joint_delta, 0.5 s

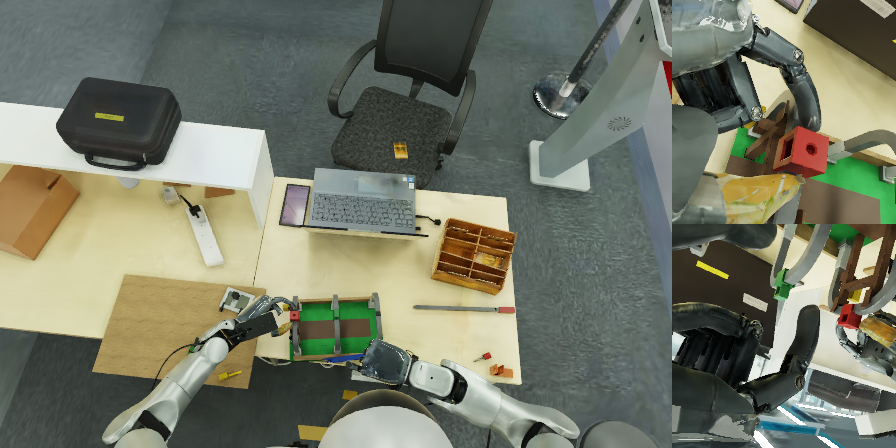R joints -41 -31 67 -112 61 5 -7, 266 -14 202, 26 53 -81, 12 82 57, 41, tips 26 105 128, 18 151 137, 2 107 74, -19 110 78, -39 109 74. L joints -29 34 -43 -85 10 -7 -9, 389 160 169, -12 -87 -47, -99 9 10, 33, tips 55 -110 116, 59 -150 129, 28 -105 68, 7 -114 72, -12 -119 68. Camera 74 43 1320, 46 1 -89, 5 -100 1

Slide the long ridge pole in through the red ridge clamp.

R508467465459474579577482t502505497i500490498r500500500 L499557529483544461484507t500500500i500499500r500500500l500500500
